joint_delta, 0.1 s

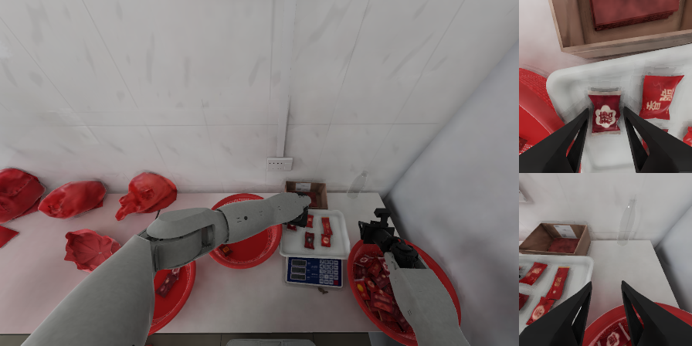R joints 17 -18 -6 102 -17 -31 2, 528 -367 182, 82 0 -57, 0 -100 0, 45. L joints 54 12 -92 -63 122 35 -54, 576 -87 95, 14 -3 -99, -21 -98 0, 54. Torso joints -113. Base. Camera 159 61 912, 66 0 -75, 0 -100 0

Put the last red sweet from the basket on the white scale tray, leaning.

R500500500500500500500501 L501501502496503500492501
